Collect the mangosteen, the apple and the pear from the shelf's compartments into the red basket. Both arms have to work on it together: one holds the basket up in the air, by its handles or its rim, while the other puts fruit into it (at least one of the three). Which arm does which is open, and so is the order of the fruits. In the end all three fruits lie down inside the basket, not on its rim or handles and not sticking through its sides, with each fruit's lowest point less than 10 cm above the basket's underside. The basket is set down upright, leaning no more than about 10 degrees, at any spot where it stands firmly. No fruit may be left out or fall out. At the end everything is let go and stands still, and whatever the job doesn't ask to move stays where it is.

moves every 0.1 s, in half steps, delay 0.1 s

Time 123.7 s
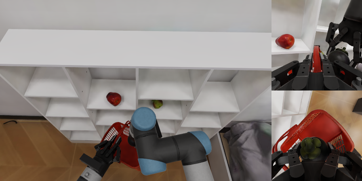C557 R502699309489599505523508403055 L482692311550513586586479453015

R489512479491508504490
R496506493
R499504498
R499504498
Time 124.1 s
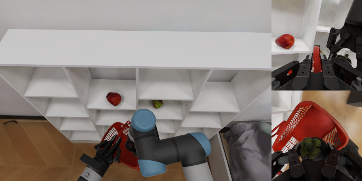C557 R500700305487599500518503402055 L482692311550513586586479453015

hold
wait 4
R500506500
R502510501
R503520503501498502490
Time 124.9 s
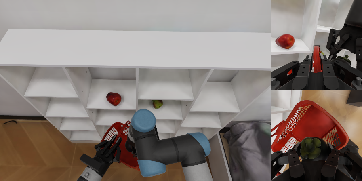C557 R500701305486599500518502402055 L482692311550513586586479453015

R503526503
R503530503
R501530502
R501530504
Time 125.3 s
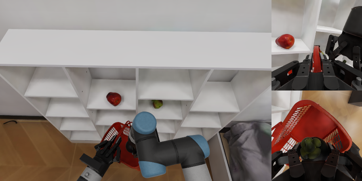C557 R500706305485599500519503402055 L482692311550513586586479453015

R499530504
R497528503
R497530503
R497530503
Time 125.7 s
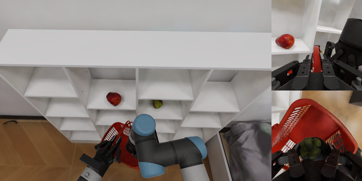C557 R500711305485599501518503402055 L482692311550513586586479453015

R497532503
R495532503
R495534505
R497534505
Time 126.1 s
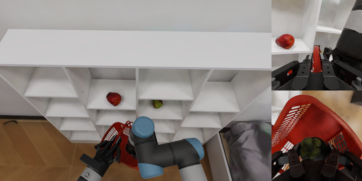C557 R499717306485599501518504402055 L482692311550513586586479453015

R497532505
R497532503
R495534503
R497534503
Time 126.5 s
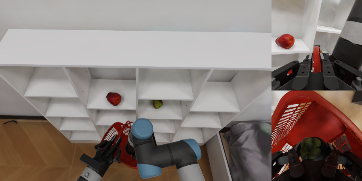C557 R499722306485599501518504402055 L482692311550513586586479453015

R497534505
R497534505
R495534505
R495534503
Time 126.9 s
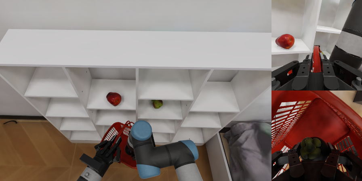C557 R498728307485599501518504402055 L482692311550513586586479453015

R497534503
R497534503
R497534503
R497528503498500501517
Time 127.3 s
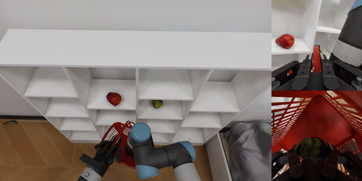C557 R497733307485599501518504402055 L482692311550513586586479453015

R497522503498500501517
R499512502500500500517
R499508502500500500512
R502504501
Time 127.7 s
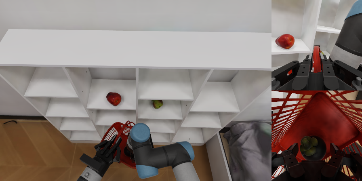C557 R497736307485599500518503402071 L482692311550513586586479453015

hold
R502494501
R504484501
R506462500
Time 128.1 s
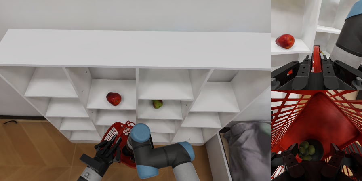C557 R497736307484599500518503402071 L482692311550513586586479453015

R509444498
R511422497
R512410495
R514396495
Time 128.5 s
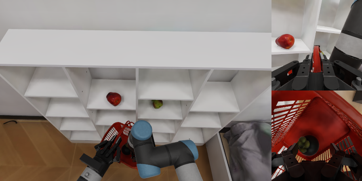C557 R498726306484599500518503402071 L482692311550513586586479453015

R514390495
R516384494502500501510
R516384494500500500510
R516386494500500500513
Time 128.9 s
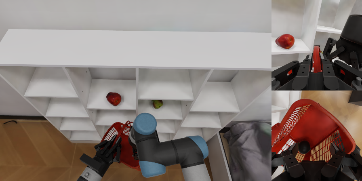C557 R500706305484599500519503402076 L482692311550513586586479453015

R514386493
R512414495
R509438498
R506474502
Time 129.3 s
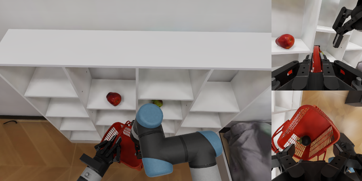C557 R503688303484599500519503402084 L482692311550513586586479453015

R503488503
hold
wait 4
R500502506502500501500
R504508518506494500500
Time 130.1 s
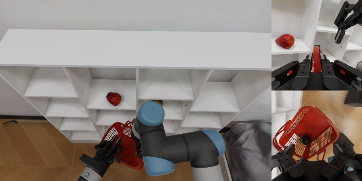C557 R503686304484599500519503402084 L482692311550513586586479453015

R507518535511488499500
R515530554517480498500
R521540570521474499500
R529548580526468496500
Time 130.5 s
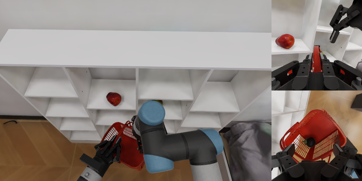C557 R505689311484599506527511404084 L482692311550513586586479453015

R535552588528466495500
R540558591531462492500
R548562593534460488500
R553562588535458484500
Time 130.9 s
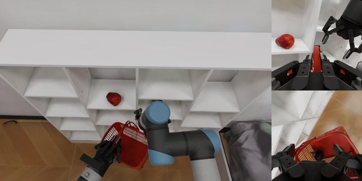C557 R511698327485596522548526416084 L482692311550513586586479453015

R559562584536458481500
R561560576535460476500
R563558568534460474500
R563554558532464471500
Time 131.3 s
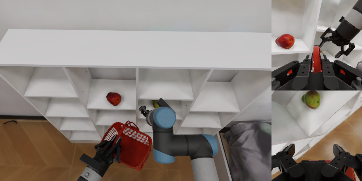C557 R521709342488591540571536440084 L482692311550513586586479453015

R561548549530466471500
R558544538528470472500
R553536528524472473500
R546532520519476474500
